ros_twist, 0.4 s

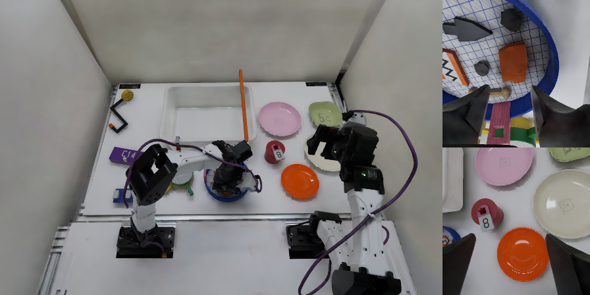R 250 -309 244, 87 4 -49, -6 -98 -18, 87. L 191 28 41, -5 -15 -99, -97 26 1, 51. Camera -201 36 959, 52 0 -85, -1 -100 0

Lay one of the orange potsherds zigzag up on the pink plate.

right_twist: {linear: {x: 0.000, y: 0.000, z: 0.000}, angular: {x: 0.00, y: 0.00, z: 0.00}}
right_gripper: {position: 0.087}
left_twist: {linear: {x: -0.001, y: -0.002, z: -0.025}, angular: {x: 0.00, y: 0.00, z: 0.00}}
left_gripper: {position: 0.051}
